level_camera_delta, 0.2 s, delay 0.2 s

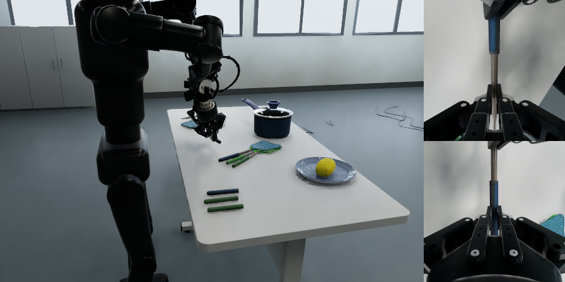R 8 456 1282, 18 89 42, 81 -37 45, 12. L -41 452 1373, -3 100 5, -87 0 -49, 9. Camera 509, 0 35 94, 100 0 0

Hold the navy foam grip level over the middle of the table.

R500500500500500500488 L507500486500500500491
